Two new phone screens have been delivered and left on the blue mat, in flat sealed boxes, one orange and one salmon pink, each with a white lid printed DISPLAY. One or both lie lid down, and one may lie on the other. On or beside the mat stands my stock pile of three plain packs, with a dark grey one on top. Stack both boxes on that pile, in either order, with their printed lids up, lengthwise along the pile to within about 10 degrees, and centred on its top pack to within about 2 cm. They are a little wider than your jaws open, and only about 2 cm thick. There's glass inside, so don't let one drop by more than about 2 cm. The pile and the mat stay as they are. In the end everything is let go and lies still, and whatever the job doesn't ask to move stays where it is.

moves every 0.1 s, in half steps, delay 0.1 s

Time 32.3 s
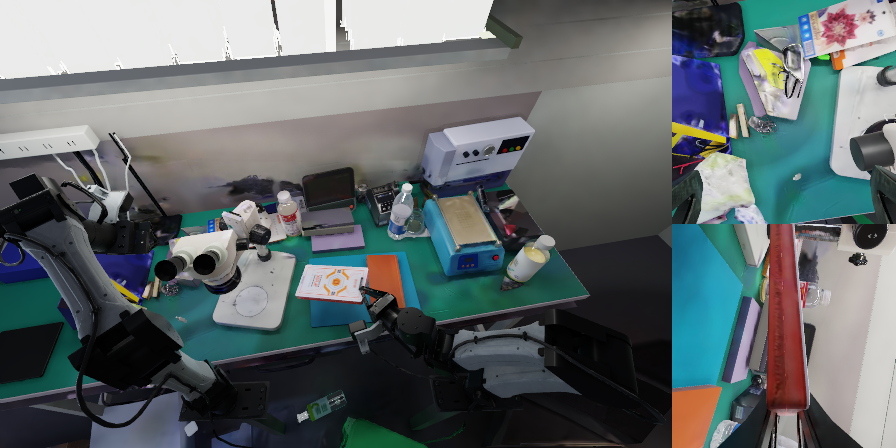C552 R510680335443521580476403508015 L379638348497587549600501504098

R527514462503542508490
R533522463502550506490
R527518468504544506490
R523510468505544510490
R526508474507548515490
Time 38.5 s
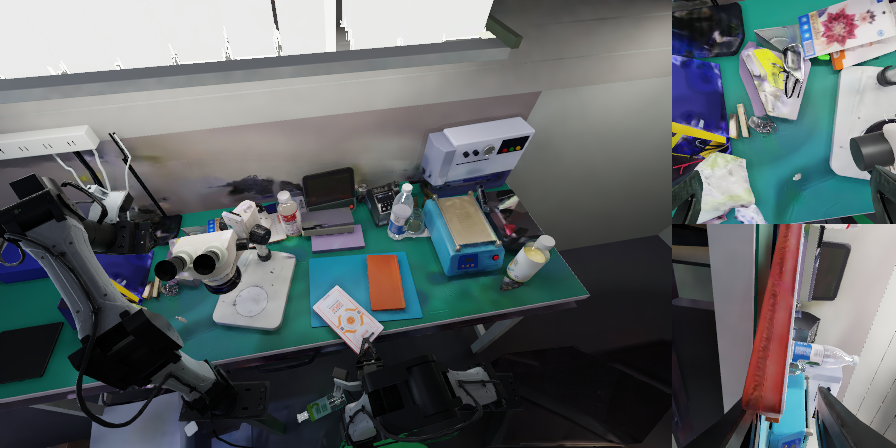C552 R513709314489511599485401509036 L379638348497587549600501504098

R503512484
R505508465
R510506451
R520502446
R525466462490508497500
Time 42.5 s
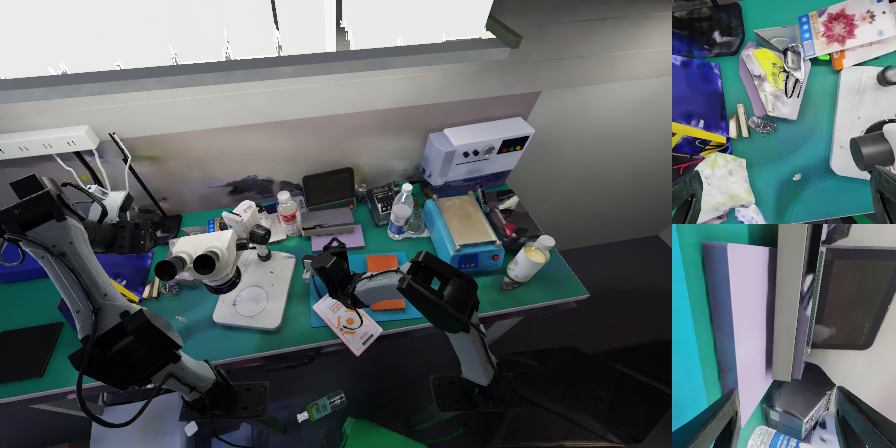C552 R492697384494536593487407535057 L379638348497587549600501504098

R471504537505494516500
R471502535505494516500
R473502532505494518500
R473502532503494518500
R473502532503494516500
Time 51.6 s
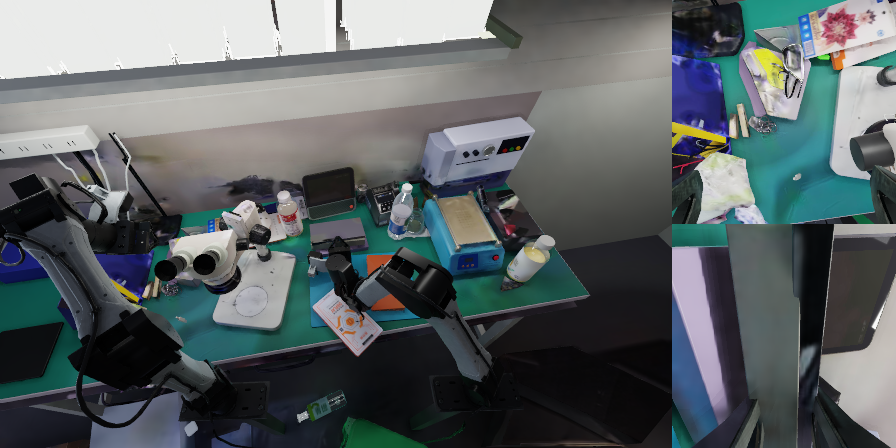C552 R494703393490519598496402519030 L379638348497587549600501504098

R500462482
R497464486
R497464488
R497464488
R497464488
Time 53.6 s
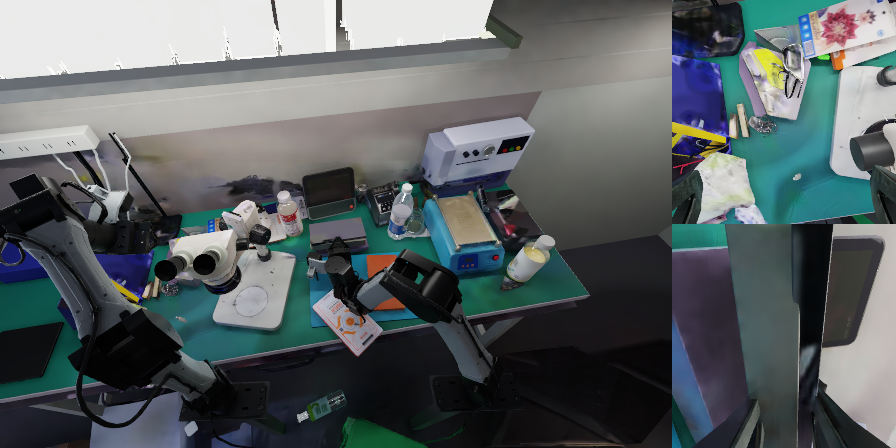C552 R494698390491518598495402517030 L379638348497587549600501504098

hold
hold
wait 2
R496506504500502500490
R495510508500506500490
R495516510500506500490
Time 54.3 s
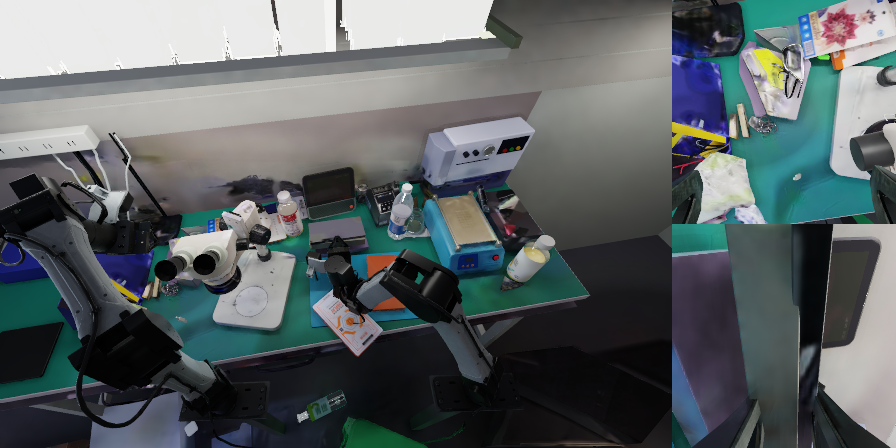C552 R493696391491516598497401516030 L379638348497587549600501504098

R501532508498508496490
R510552503493508493490
R512564499493506489490
R512566497493506489490
R510562497493504491490
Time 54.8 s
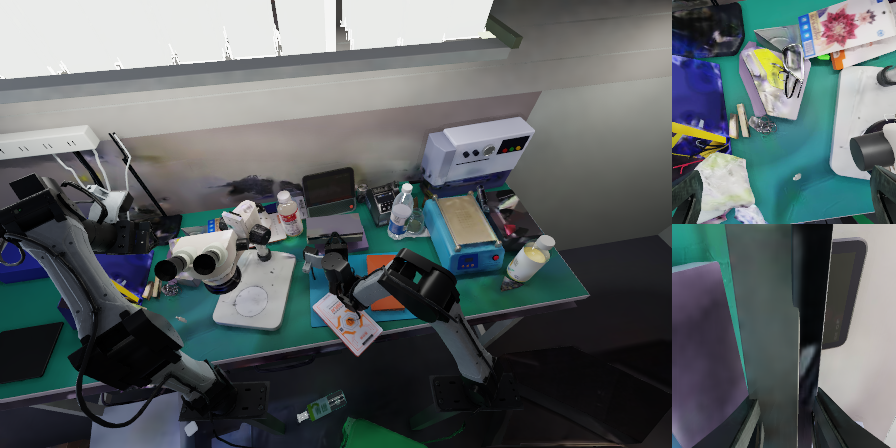C552 R492696392492515599499401515030 L379638348497587549600501504098

R510552497495504492514
R510542497495504492500
R508538497496504494515
R510544495493504491505
R512548495493504489500
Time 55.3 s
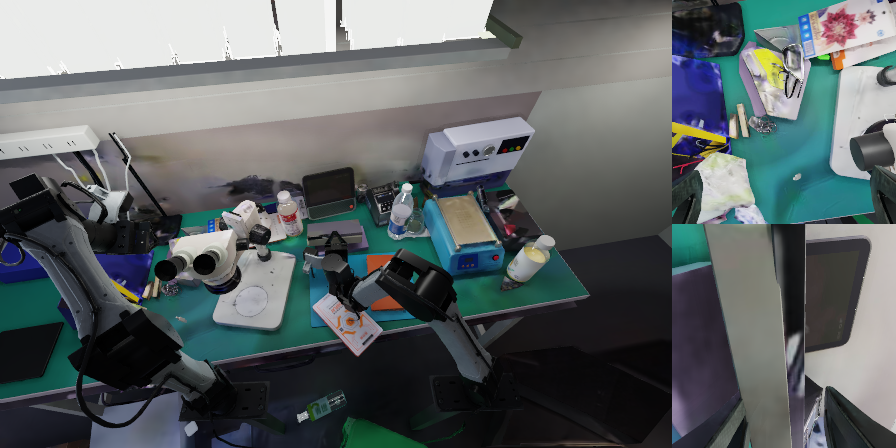C552 R491696392493514599501401514047 L379638348497587549600501504098

R512552495491502487500
R513550487491502487500
R510542479493502489500
R510530473495502492500
R511528467495502492500
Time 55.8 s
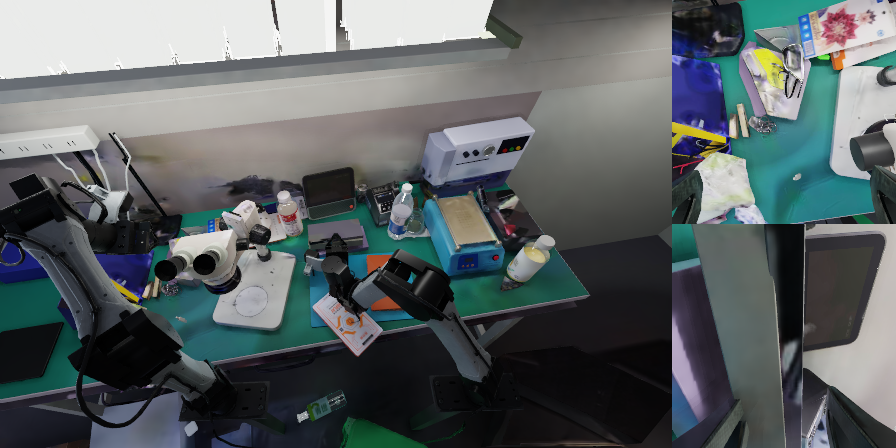C552 R493700392495515599499401515047 L379638348497587549600501504098

R509524459496500494500
R508520453
R508498447496498496500
R507476445494498499500
R507444445490496499500
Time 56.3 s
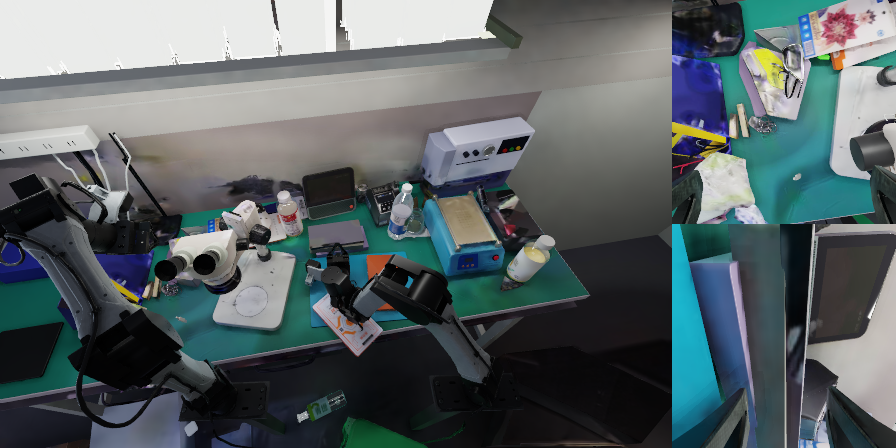C552 R494704384495518598495402518047 L379638348497587549600501504098

R506418447488496501500
R507440461490498497500
R510480473489498493500
R513522483489500487500
R515536487489500483500
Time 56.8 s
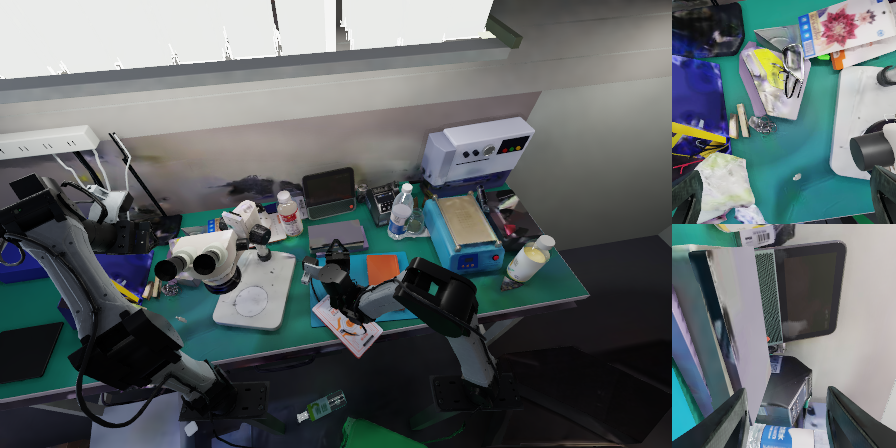C552 R493690379493519598501402519047 L379638348497587549600501504098

R513528489491500487500
R511524489493498489500
R509518489493498491500
R505510494496498494500
hold
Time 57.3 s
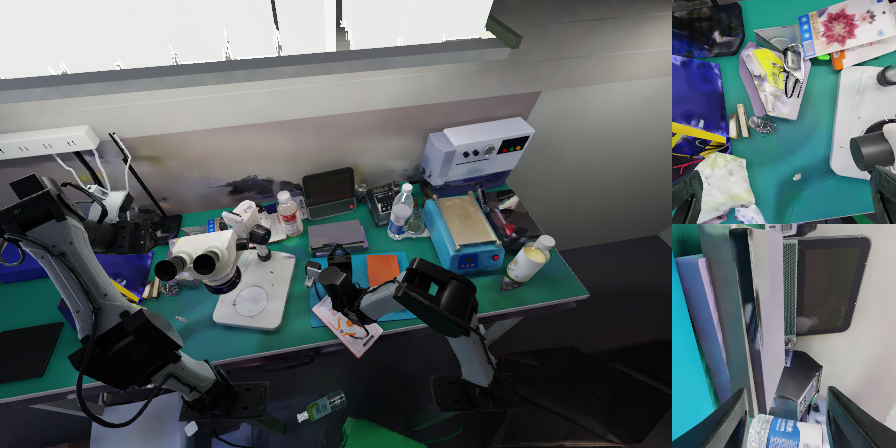C552 R495694378494523597495403523047 L379638348497587549600501504098

R496492498
R496490498
R496490498
R496490500
R496492500
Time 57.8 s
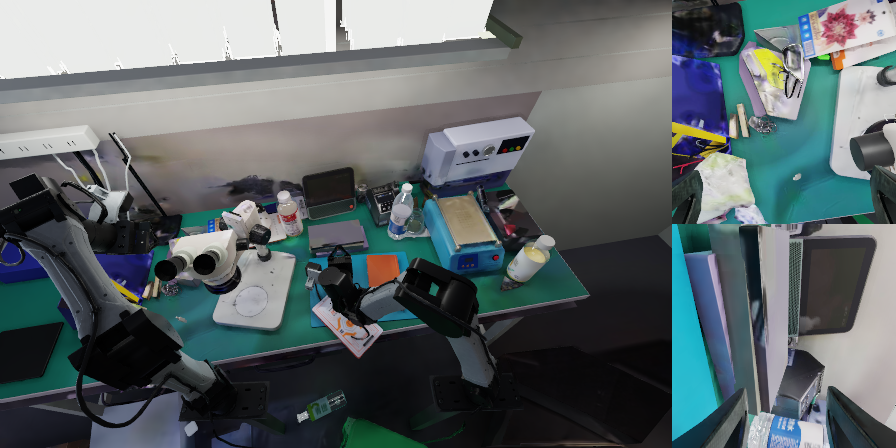C552 R495694377494524597495403523047 L379638348497587549600501504098

R498496500
hold
hold
hold
R506494471498500500500
R513490443496498500500
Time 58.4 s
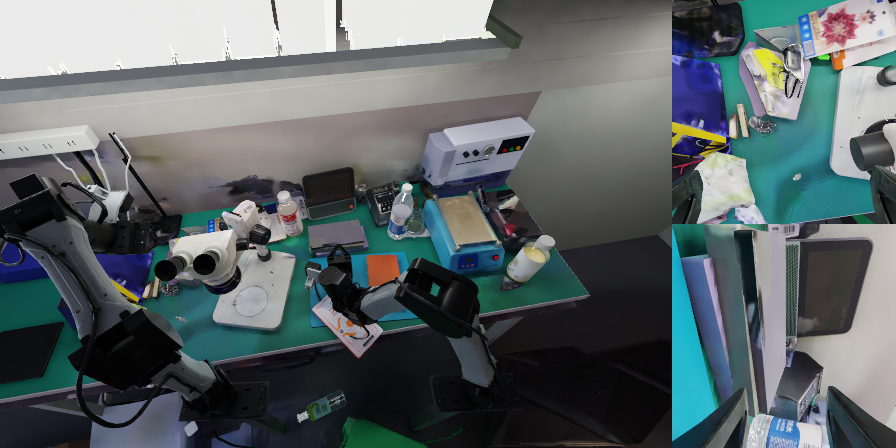C552 R495694377493524597495403524047 L379638348497587549600501504098

R519486420494498499500
R517490440
R523496444496504496500
R531502439493506493500
R538504425491504491500
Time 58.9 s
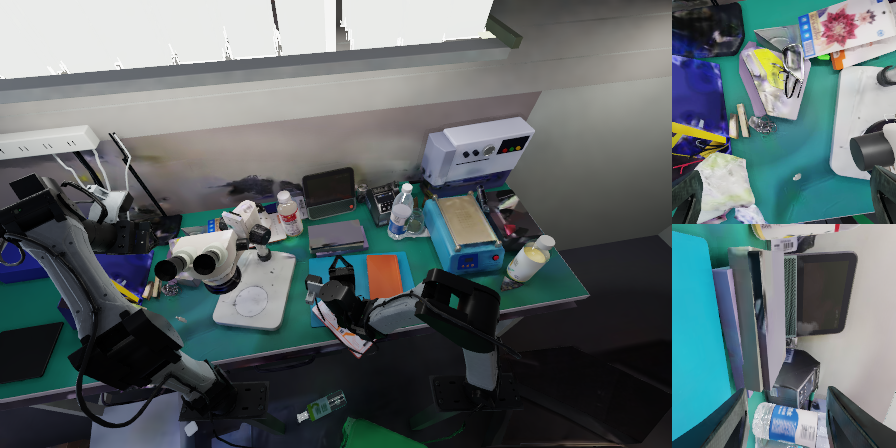C552 R496690364488526596496404526047 L379638348497587549600501504098

R527500442494504495500
R529500443494506495500
R535506439493508491500
R542508424493506489500
R533506441495506490500
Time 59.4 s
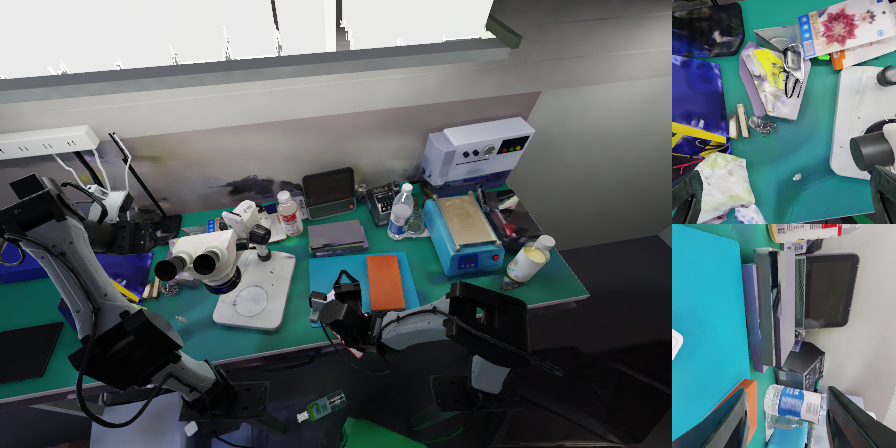C552 R498688347485532594495405531047 L379638348497587549600501504098

R540510445497508488500
R543514440499510488500
R546512428501508488500
R543512418503506488500
R550514424507510487500
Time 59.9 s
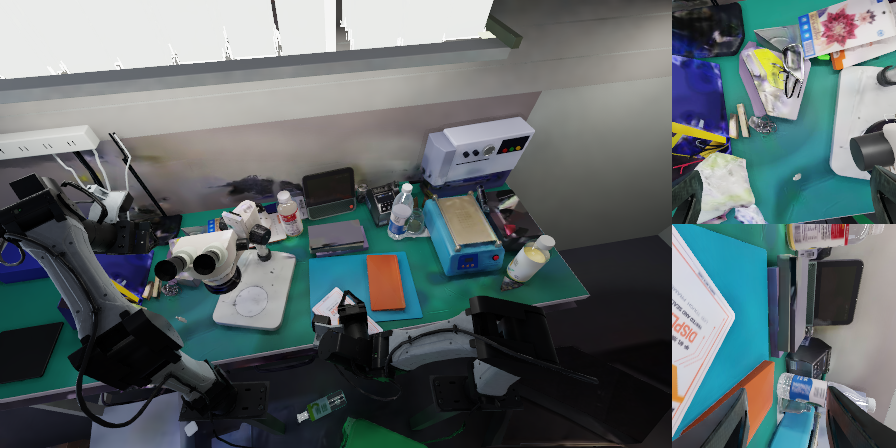C552 R501688332483535592493406535047 L379638348497587549600501504098

R546510446509512489500
R542506450511512491500
R540508450513512489500
R539512441513510487500
R541510440515508487500
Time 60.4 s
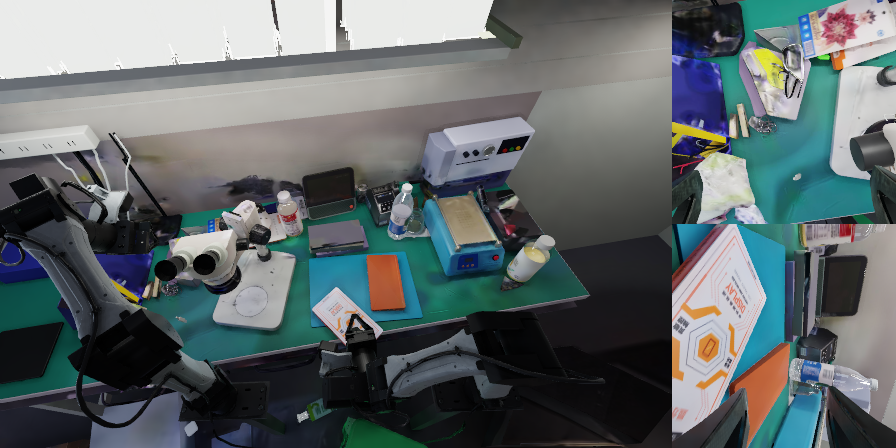C552 R505691317484536592494407535047 L379638348497587549600501504098

R545512442517508487500
R547516444519506486500
R541536458525506486496
R536546477529506488500
R528546494529506488500
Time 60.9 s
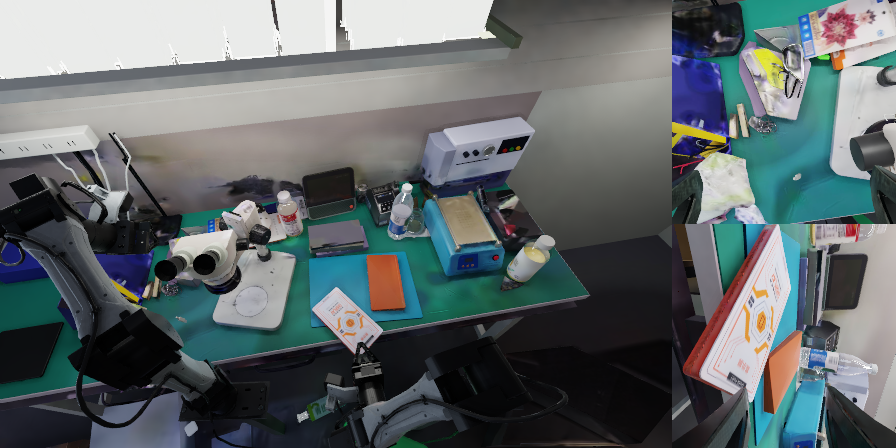C552 R510699304486530594492405529044 L379638348497587549600501504098

R520536502529504490500
R508524503525500492500
R502518506523498490500
R503512508523496486500
R503508508521494484500
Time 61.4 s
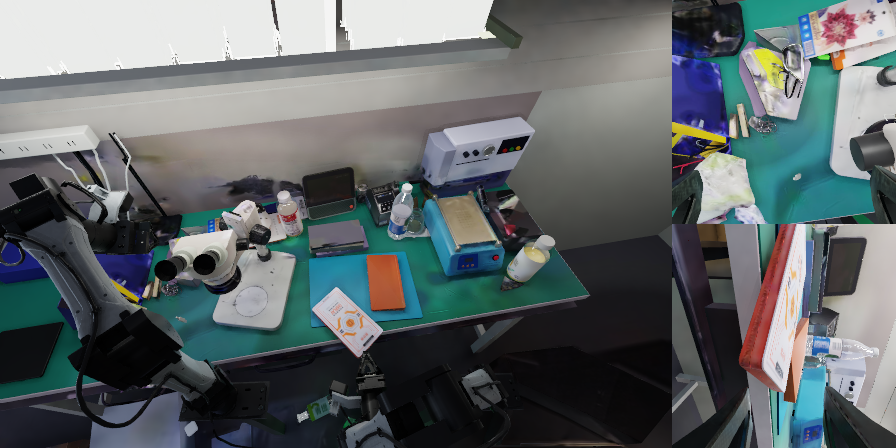C552 R512707304491522597496402522044 L379638348497587549600501504098

R502508506521494482500
R501506506518492480500
R501508506518492480500
R502508506518492478500
R501504506518494478500
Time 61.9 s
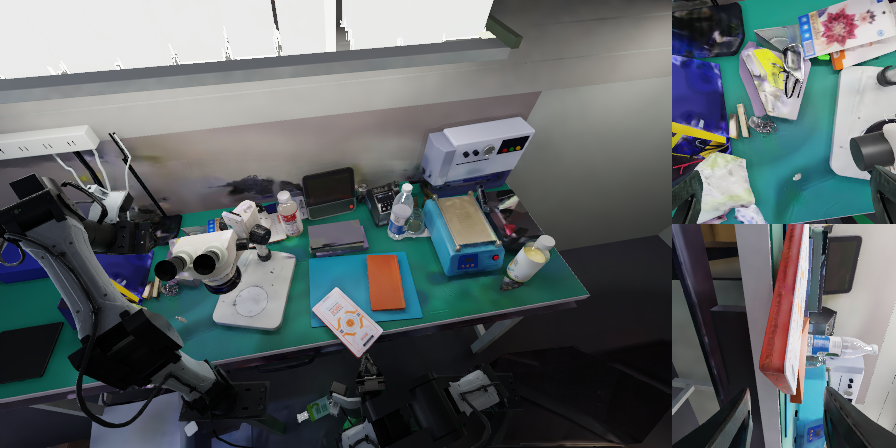C552 R512710304491518598497402518044 L379638348497587549600501504098

R500500504516494479500
R500494504514494479500
R502490504514494477500
R504492506514494477500
R502492506514494477500
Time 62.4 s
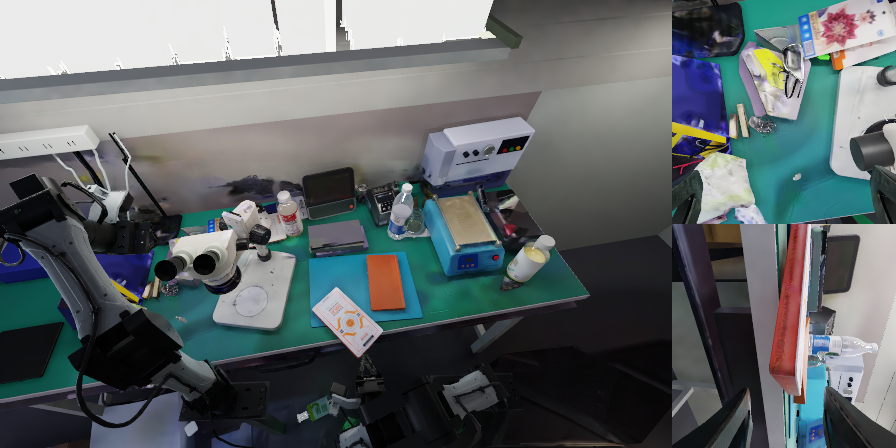C552 R512711304491516598498401516044 L379638348497587549600501504098

R504494504512494479500
R504490504509496483500
R502490502505498488500
R502494502503498492500
hold
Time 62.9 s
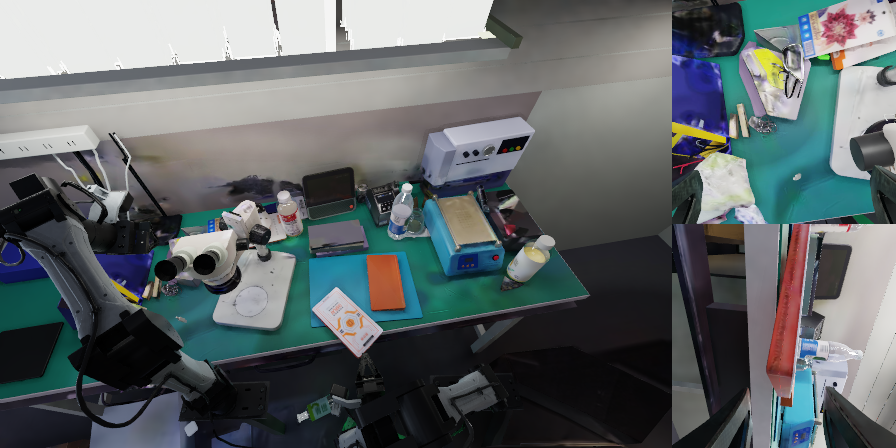C552 R512711305489512599489401510044 L379638348497587549600501504098

hold
hold
hold
R497506514498504498492
R492510529498506496492
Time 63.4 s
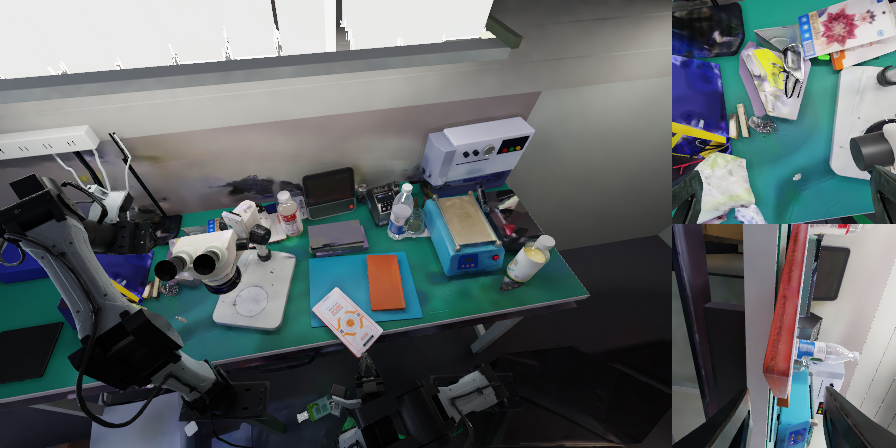C552 R512710305489511599487401510041 L379638348497587549600501504098

R489512541496506498500
R490512549496506502500
R488508549497502506500
R482502544497498510500
R478496528497498514500
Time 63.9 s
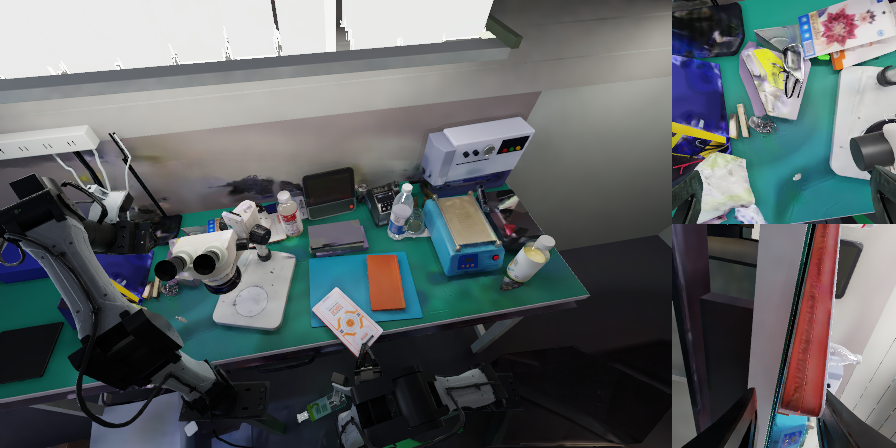C552 R513713313493512599480403511037 L379638348497587549600501504098

R475494514497498516500
R476490504497498516477
R482484502499498514477
R486470501497500514474
R488466501497500514480
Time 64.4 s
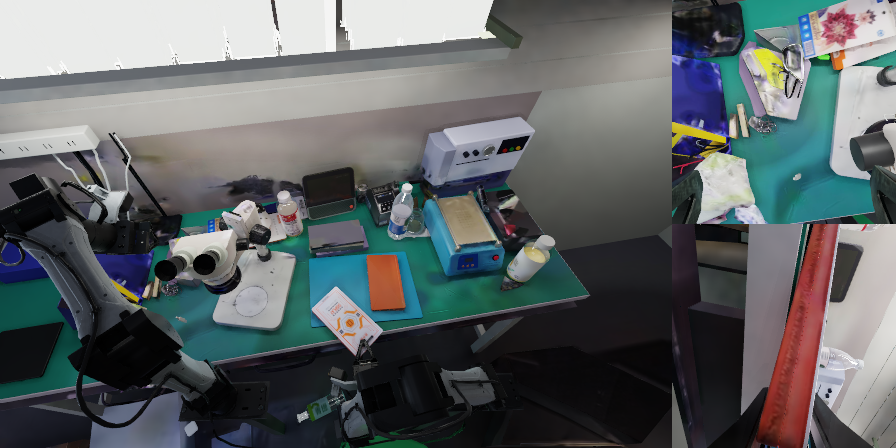C552 R512713315492513599481402511021 L379638348497587549600501504098

R488454503497500512481
R490448503499500508482
R492430503498500504483
R496416502500500502484
R498432504500502500485
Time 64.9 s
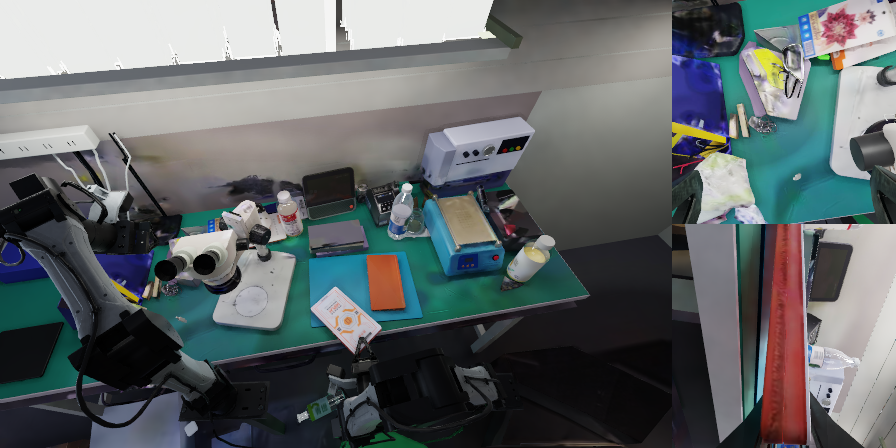C552 R510703315491513599486402512015 L379638348497587549600501504098

R500456504500502500486
R498476504500502504486
R494482502499502508490
R494484502499502510490
R492486503499502512490
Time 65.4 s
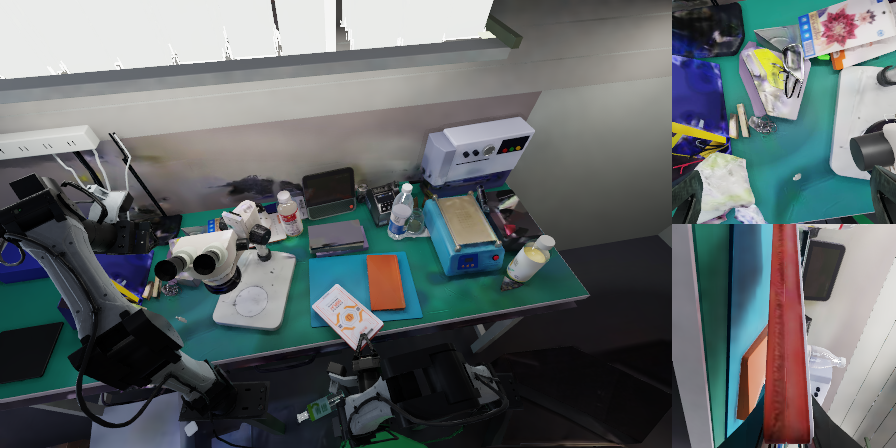C552 R511700315491513599481402511015 L379638348497587549600501504098

R492486503499502512490
R494488502499502510490
R496490502499500508490
R498496502
hold
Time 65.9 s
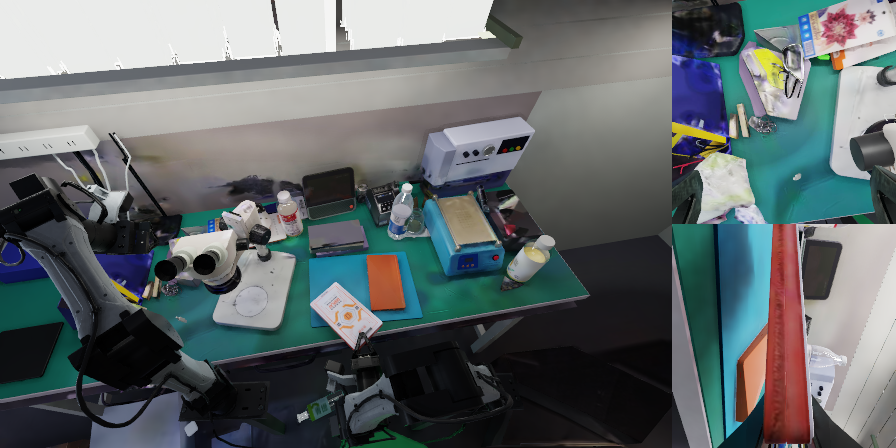C552 R510697315491513599487402512015 L379638348497587549600501504098

R502506502
R502506502
R502504500
hold
hold
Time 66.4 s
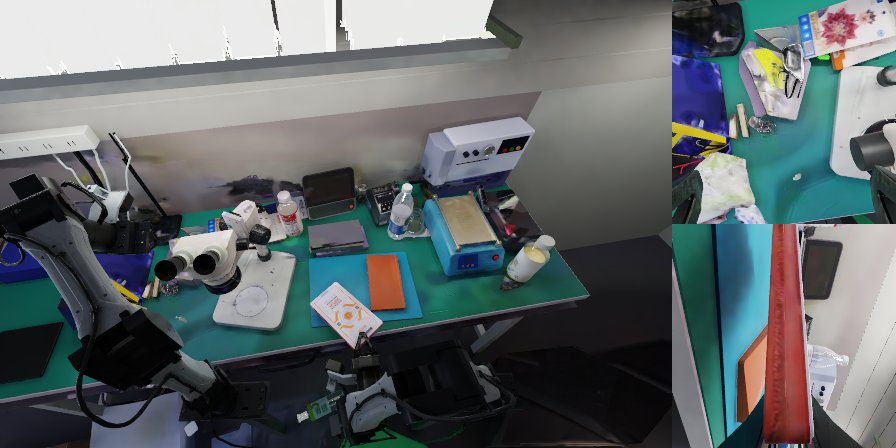C552 R510698315491514599487402512015 L379638348497587549600501504098

hold
R500482504496498498490
R499462506490494499490
R497448512490492501490
R491448515490490503490
R487466517494488499490
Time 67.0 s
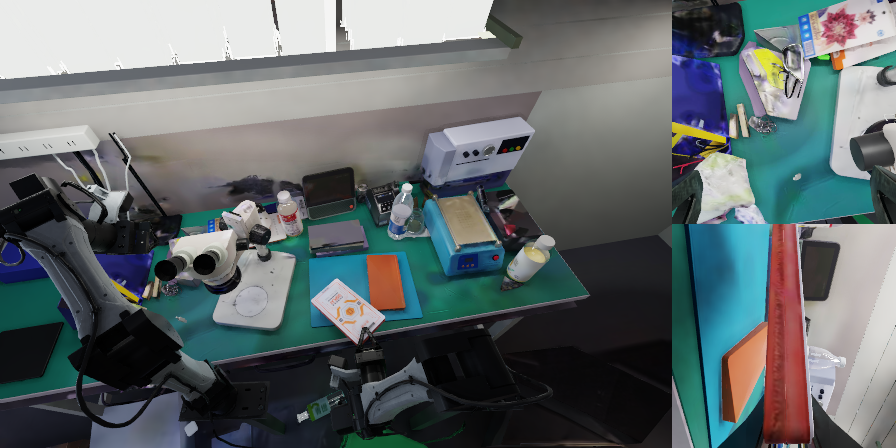C552 R512690317488517598488402516015 L379638348497587549600501504098

R485478517496488496490
R480480520496486498490
R472476520496484502490
R472472524497482506490
R466468527497482508490
